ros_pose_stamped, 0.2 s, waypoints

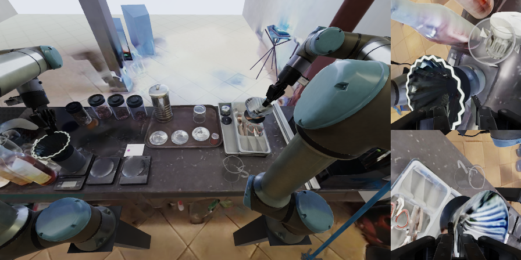R 437 -350 280, -27 46 -85, -43 73 53, 6. L 347 605 216, -52 -18 -84, 78 30 -55, 34. Camera -106 -4 772, 63 -3 -78, -3 -100 1
right_pose: {position: {x: 0.4368, y: -0.3505, z: 0.2801}, orientation: {x: 0.250, y: -0.928, z: -0.268, w: 0.071}}
right_gripper: {position: 0.0060}
left_pose: {position: {x: 0.3472, y: 0.6046, z: 0.2162}, orientation: {x: -0.547, y: -0.787, z: 0.231, w: 0.167}}
left_gripper: {position: 0.0342}

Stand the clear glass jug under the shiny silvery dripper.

right_pose: {position: {x: 0.4369, y: -0.3505, z: 0.2802}, orientation: {x: 0.250, y: -0.928, z: -0.268, w: 0.071}}
right_gripper: {position: 0.0002}
left_pose: {position: {x: 0.3766, y: 0.5769, z: 0.2468}, orientation: {x: -0.553, y: -0.788, z: 0.217, w: 0.163}}
left_gripper: {position: 0.0438}
